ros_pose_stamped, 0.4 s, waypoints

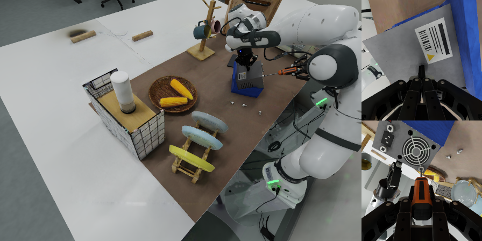R 298 42 213, 73 46 -51, -67 61 -41, 25. L 482 73 131, -46 -27 -85, 86 11 -50, 0. Camera 254 958 743, 34 -44 -83, -72 -69 8
right_pose: {position: {x: 0.2980, y: 0.0425, z: 0.2127}, orientation: {x: -0.439, y: 0.748, z: 0.017, w: 0.497}}
right_gripper: {position: 0.0249}
left_pose: {position: {x: 0.4819, y: 0.0734, z: 0.1313}, orientation: {x: -0.615, y: -0.738, z: 0.262, w: 0.093}}
left_gripper: {position: 0.0002}

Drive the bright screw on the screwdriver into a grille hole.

right_pose: {position: {x: 0.2999, y: 0.0423, z: 0.2125}, orientation: {x: -0.065, y: 0.868, z: 0.221, w: 0.440}}
right_gripper: {position: 0.0003}
left_pose: {position: {x: 0.4736, y: 0.0707, z: 0.1250}, orientation: {x: -0.618, y: -0.731, z: 0.268, w: 0.105}}
left_gripper: {position: 0.0000}
